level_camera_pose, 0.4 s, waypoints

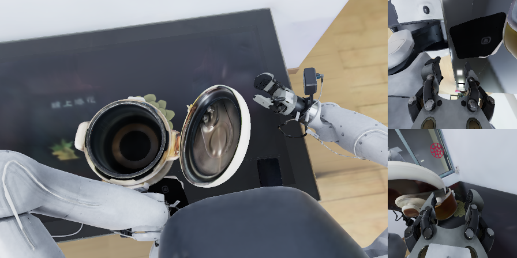R 176 687 316, -91 -28 32, 21 36 91, 70. L -87 909 -41, 8 99 -7, -6 8 100, 51. Camera 1027, 0 96 27, 100 0 0
R544672329409472532521536591070 L478727240508599493494508600051

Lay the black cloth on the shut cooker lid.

R542677317412460524509536593079 L480734241503600497483504598052
